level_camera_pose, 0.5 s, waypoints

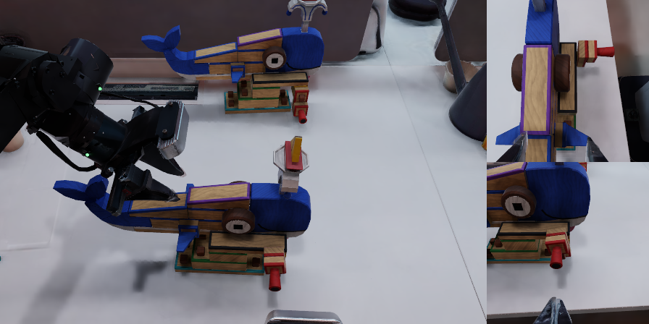R 64 519 165, 3 43 90, 100 1 -4, 0. L -91 467 352, 69 73 -1, -4 2 -100, 41. Camera 707, 1 77 64, 100 -1 0
R516630291503543590600501496000 L477617338569573499496502400041

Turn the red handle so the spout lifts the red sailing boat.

R519629286504543590600500496050 L477617338569573498496501400040
